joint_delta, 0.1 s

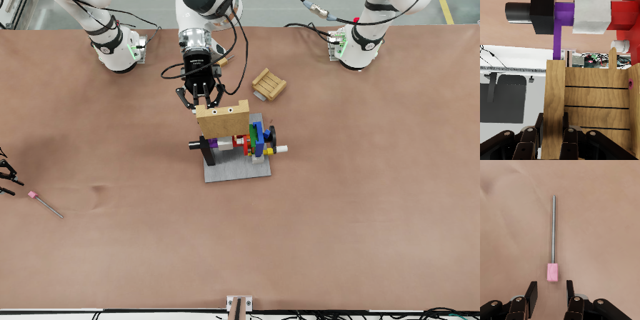R joints -19 39 -15 -100 49 127 -122, 607 -791 60, 25 40 -88, 84 -54 0, 38. L joints -67 31 -2 -91 80 114 62, 481 -81 319, 92 10 -37, -12 99 -3, 24. Camera 827 30 932, -34 -2 -94, 0 100 -2

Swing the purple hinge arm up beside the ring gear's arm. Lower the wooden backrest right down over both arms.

R500500500500500500500501 L500493503478516515467476
